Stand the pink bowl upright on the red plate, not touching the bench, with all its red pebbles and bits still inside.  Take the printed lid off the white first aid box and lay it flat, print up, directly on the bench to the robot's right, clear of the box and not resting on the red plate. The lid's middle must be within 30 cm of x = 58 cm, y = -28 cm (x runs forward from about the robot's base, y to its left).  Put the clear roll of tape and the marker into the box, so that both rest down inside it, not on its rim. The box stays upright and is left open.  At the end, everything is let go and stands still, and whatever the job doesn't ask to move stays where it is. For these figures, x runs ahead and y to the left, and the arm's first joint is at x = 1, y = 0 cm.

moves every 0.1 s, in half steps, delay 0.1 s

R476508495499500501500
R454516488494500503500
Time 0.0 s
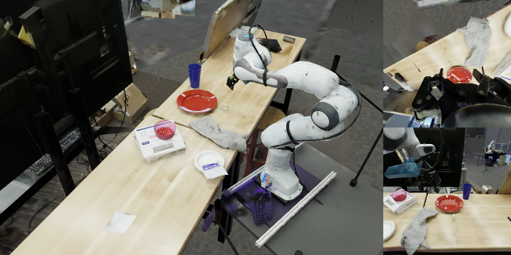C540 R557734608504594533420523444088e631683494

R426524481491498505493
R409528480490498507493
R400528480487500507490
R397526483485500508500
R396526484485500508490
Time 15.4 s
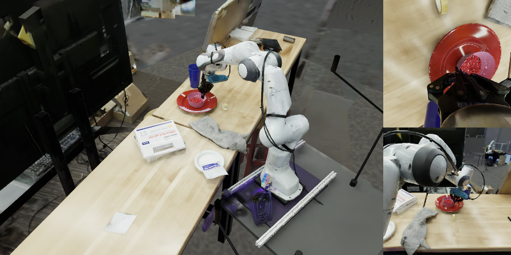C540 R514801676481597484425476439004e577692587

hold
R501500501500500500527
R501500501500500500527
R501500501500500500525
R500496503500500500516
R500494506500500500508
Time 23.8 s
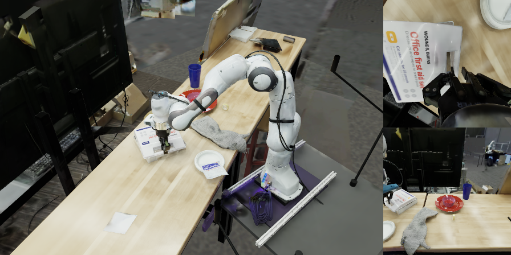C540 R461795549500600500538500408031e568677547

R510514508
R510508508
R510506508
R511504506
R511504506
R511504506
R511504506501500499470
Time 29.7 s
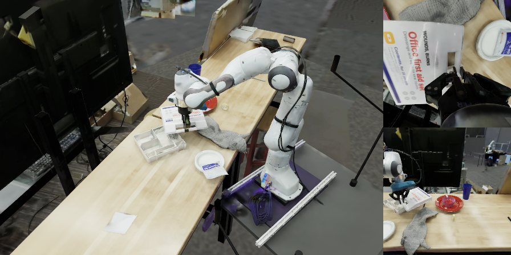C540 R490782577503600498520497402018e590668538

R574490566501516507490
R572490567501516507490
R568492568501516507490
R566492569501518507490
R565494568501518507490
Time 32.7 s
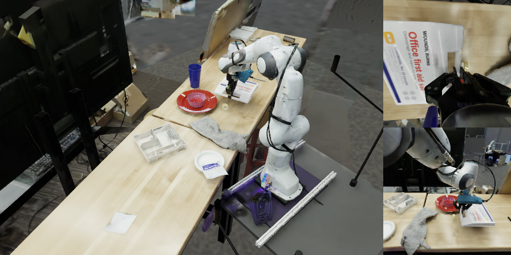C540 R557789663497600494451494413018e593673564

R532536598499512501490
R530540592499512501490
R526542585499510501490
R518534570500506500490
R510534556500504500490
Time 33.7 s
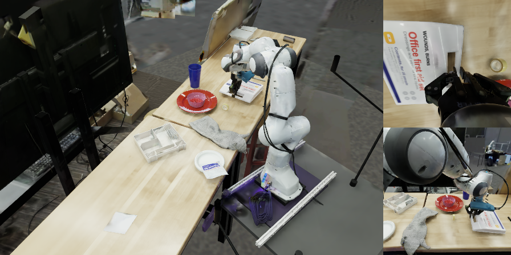C540 R565802682497600493443492418018e589683581

R501518518
R498518518
R498520518
R499520517
R499514517
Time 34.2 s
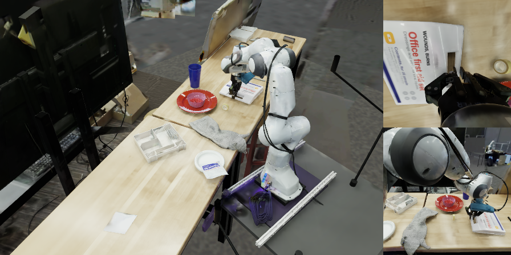C540 R565805682497600492442492419018e589685583

R499510517
R498506515
R499504514
R499504514
R499504514
R499504514
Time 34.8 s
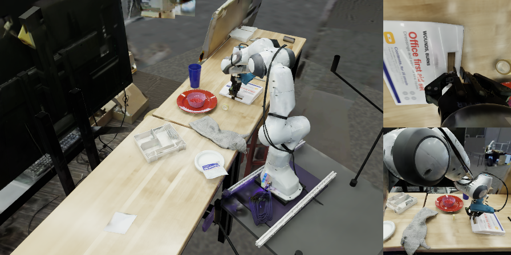C540 R565806683497600493442492419018e589685584

R500502511
R501500507
hold
hold
hold
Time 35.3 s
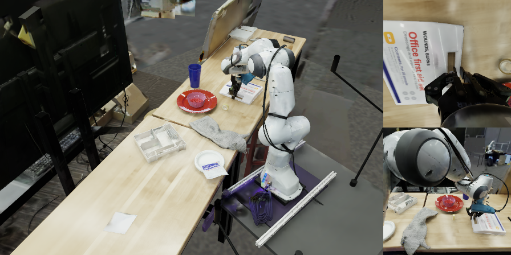C540 R566807684496600494443493418018e588686584

hold
hold
hold
hold
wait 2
R499500499500502500514
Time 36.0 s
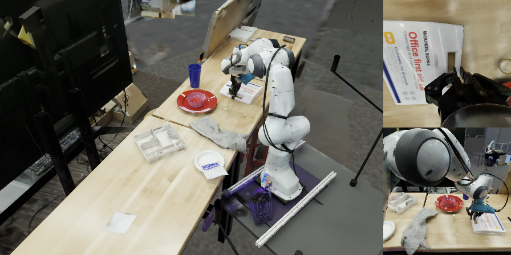C540 R565806684497600494443493418018e588686584

R499500499500502500512
R499500499500502500512
R500500497500502500505
hold
hold
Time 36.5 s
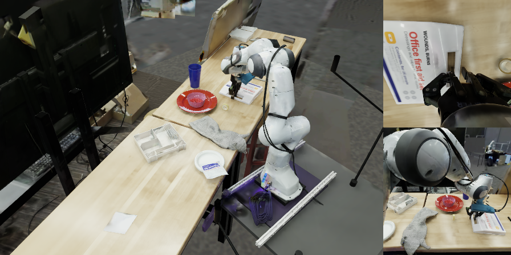C540 R565806684496600494443493418030e588686584

hold
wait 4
R500478497
R500454497
R510432508
R519416515500498500500
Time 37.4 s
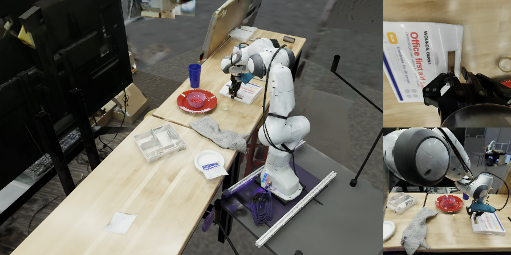C540 R565804685496600496442494419030e589685584

R537420529
R551430540500496497500
R564446552500494497500
R570460558500492497500
R572470564500490497500
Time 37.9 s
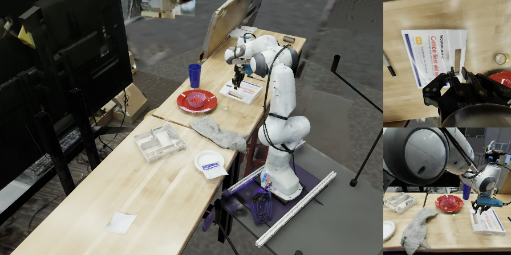C540 R571791692495600500440497420030e591683582

R570478571500490497500
R569486575500490497500
R567492577500490497500
R566494578500488497500
R567496579500488497500
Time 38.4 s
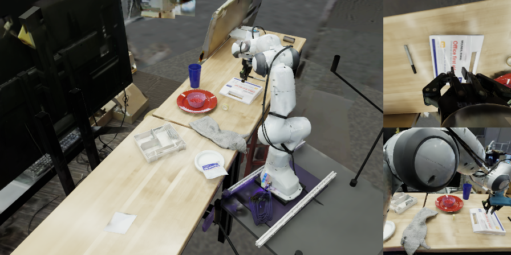C540 R584786704496600504442501419030e594687587

R566498581501490499505
R566502581501490499505
R566506581500490500500
R564508579500490500500
R564512582501490501500
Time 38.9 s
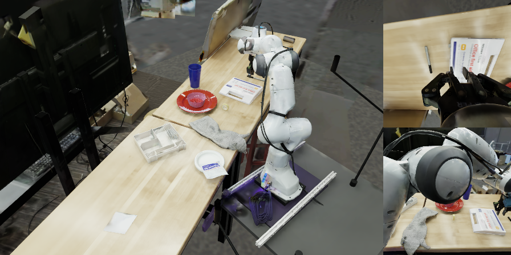C540 R596784718497600509443506418035e597694595

R564516582501490501500
R562524579501490501500
R556528573500490503500
R541526560499490501500
R532530550497492503500
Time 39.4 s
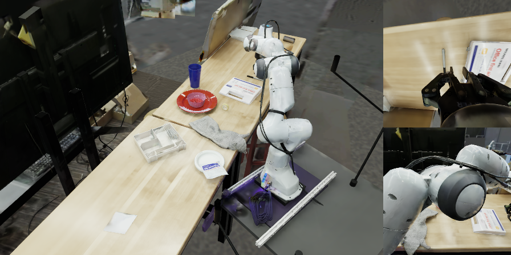C540 R608787730498599512445509417035e601705603

R524530541497492503500
R520530533498492504500
R520528528498492504500
R519524521498492504500
R515518516497492503500
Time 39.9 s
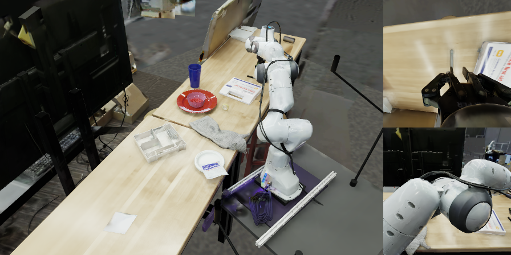C540 R612791737498599514446511417035e604714609

R509518510496494504500
R507520507496494504500
R507524505496494504500
R507524502496494504500
R506518500496494504500
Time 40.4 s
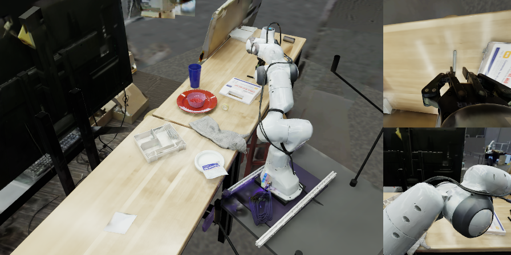C540 R614794739498599514446511416035e605718610

R506512500496494504500
R506506500498494504500
R506506497498494504500
R506506497496494504500
R506506497496494504500
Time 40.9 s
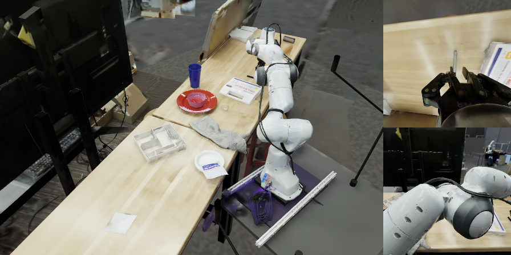C540 R614795739498599514446511416035e605720611

R506504497497494503500
R503504500
hold
hold
hold
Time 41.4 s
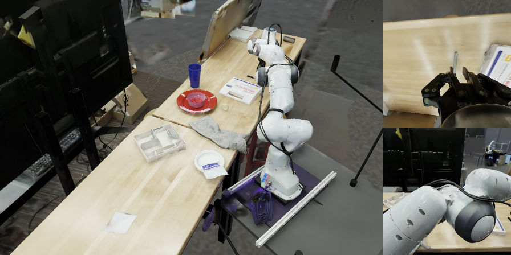C540 R615796739496599513449509415035e606721611

hold
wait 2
R504520502503500503500
R508542506503500506500
R508554506504500507500
R508558509504500504500
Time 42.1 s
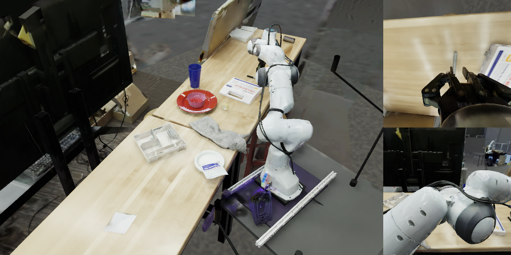C540 R614798739494599512449507414035e607722612

R507550510506500503500
R501542510506500500500
R501524510506500500500
R500512508506500500500
R501504507506500500500
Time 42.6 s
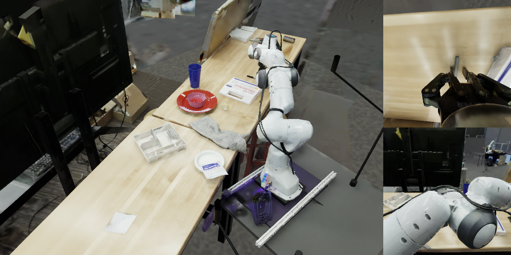C540 R615807739493599511449506414035e608726613

R501502507506500500500
R501502507506502500500
R501502507506502500500
R501502504506502500465
R500502500503500500465
R500504497500500500468
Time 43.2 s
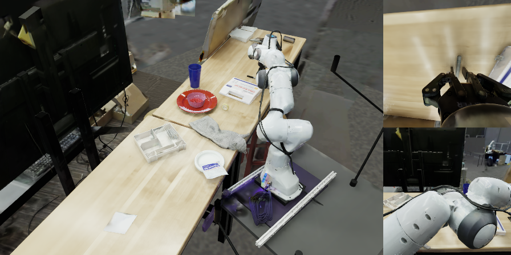C540 R615807741493599514449509414028e608726613

R502504493500500500477
R502504493500500500486
R502504493499500499490
R502504493499500499490
R502504493497500500490
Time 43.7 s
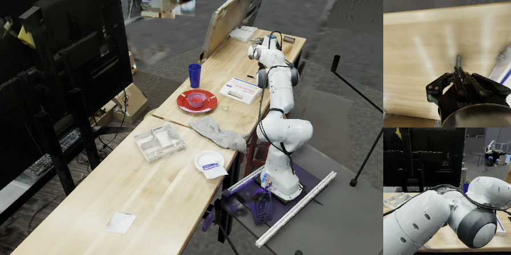C540 R615807741493599515449509415011e608725613

R502504493
R502504493
R502504493
R502504493
R502478493
R500454494
R500430494
R499406496
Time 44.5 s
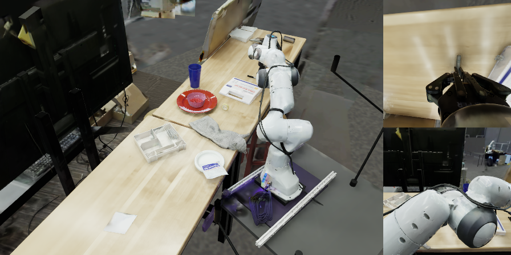C540 R615806740493599515448509415011e608724613

R500418497
R501440499
R501464501
R503480503
R503484503
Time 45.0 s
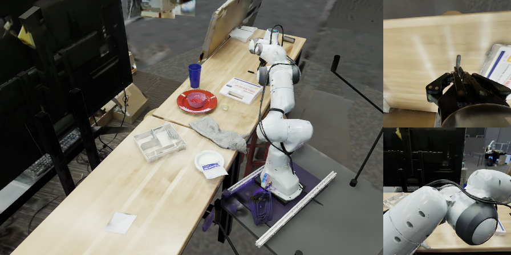C540 R615796740492599515449508415011e608720611

R503484503
R503482506
R502486509
R502492509
R501500507
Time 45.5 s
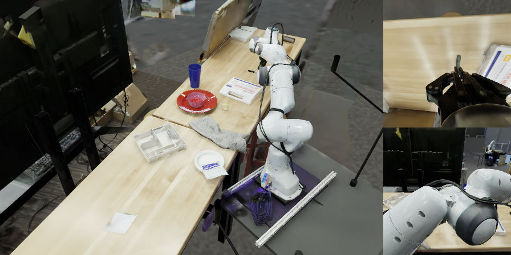C540 R615794739492599514449508414011e608720611

R500506506
R500508503
R500504503
hold
hold
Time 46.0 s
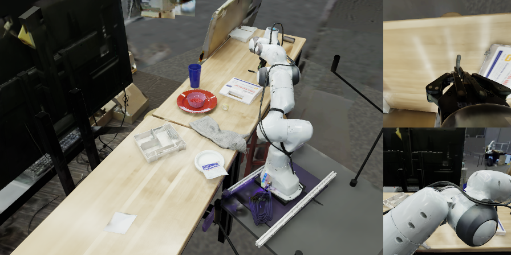C540 R616795740493599514449508415011e608722612

hold
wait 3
R488484487
R477468475
R458460454499502501490
R443456435499504501490
